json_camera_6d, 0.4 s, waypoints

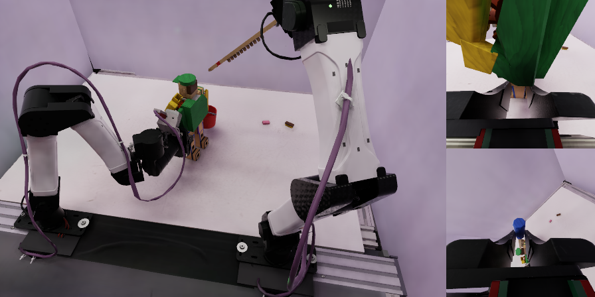R 140 -281 588, 32 -51 80, 58 77 25, 23. L -118 -42 920, 39 -64 66, 92 27 -28, 32. Camera 727, 0 -70 -71
{"right": {"position": [0.140, -0.281, 0.588], "rotation": [0.746, -0.386, -0.542, 0.584, 0.771, 0.254], "gripper": 0.023}, "left": {"position": [-0.118, -0.042, 0.920], "rotation": [-0.005, -0.721, -0.693, 0.922, 0.266, -0.283], "gripper": 0.032}}

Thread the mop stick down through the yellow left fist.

{"right": {"position": [0.107, -0.278, 0.547], "rotation": [0.665, -0.437, -0.606, 0.705, 0.634, 0.316], "gripper": 0.012}, "left": {"position": [-0.115, -0.038, 0.925], "rotation": [0.016, -0.727, -0.687, 0.919, 0.281, -0.275], "gripper": 0.020}}
